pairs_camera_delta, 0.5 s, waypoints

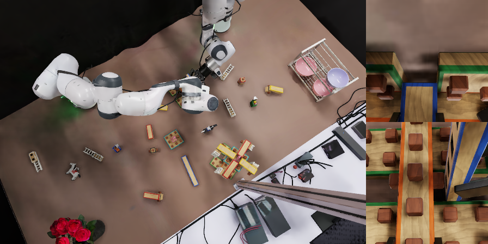R 45 -154 1353, -29 -19 94, 81 -57 14, 32. L 43 -238 1362, -70 60 38, 58 79 -18, 31. Camera 1329, 0 -23 -97

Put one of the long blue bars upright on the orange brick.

R: position x=+0 y=+0 z=+0 grip=-32 | L: position x=+1 y=-2 z=-1 rotation rx=-0.1 ry=-0.1 rz=+0.0 grip=-31
